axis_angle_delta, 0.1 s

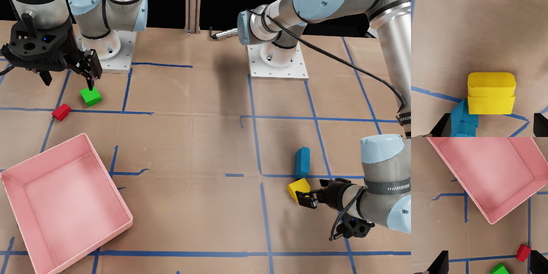R 475 -274 339, 6 -9 -99, -3 -100 9, 87. L 616 368 64, -46 -20 -86, 41 -91 0, 88. Camera 877 -5 825, -49 7 -87, 1 100 7

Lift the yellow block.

right gripper: 8.8
left position: 0.0 -0.2 -2.9
